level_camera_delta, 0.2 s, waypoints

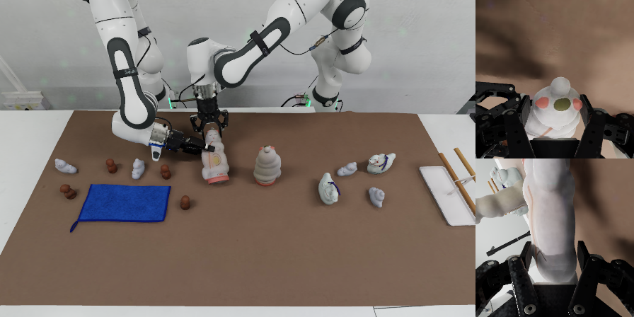R -90 797 624, 93 38 -4, -33 86 38, 58. L -85 780 682, 9 94 -33, 98 -2 21, 63. Camera 875, 1 80 60, 100 -2 0

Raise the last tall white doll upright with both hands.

R498459486523489504460 L486450482522493508461
